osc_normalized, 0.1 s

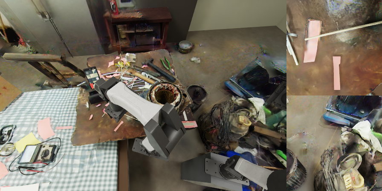R 310 -308 211, 70 -27 -66, -36 -93 1, 46. L 68 405 123, 5 4 -100, -37 -93 -6, 38. Camera -122 191 728, 51 15 -84, 27 -96 -1

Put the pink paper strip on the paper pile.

[0.000, 0.000, 0.000, 0.000, 0.000, 0.000, -0.26, -0.012, 0.004, -0.012, -0.010, 0.006, 0.006, -0.02]
